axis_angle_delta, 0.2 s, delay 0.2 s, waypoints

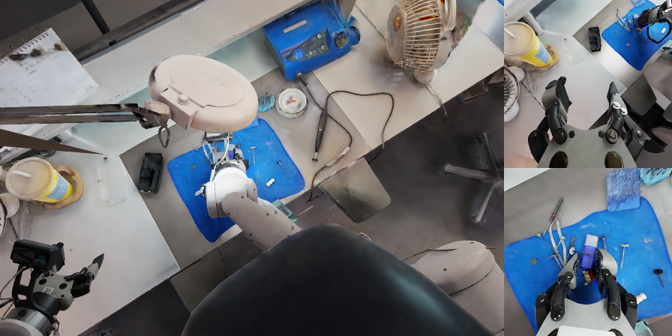R 473 -106 20, 57 -26 -78, -41 -91 0, 28. L 401 280 192, 56 -52 -64, -68 -73 0, 71. Camera 189 -2 935, 24 -15 -96, -53 -85 0

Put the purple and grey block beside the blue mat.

right position: 0.0 0.1 0.1; rotation: 0.34 -0.21 -0.92 0.6; gripper: 0.0
left rotation: -0.17 -0.43 -0.89 0.1; gripper: 7.2
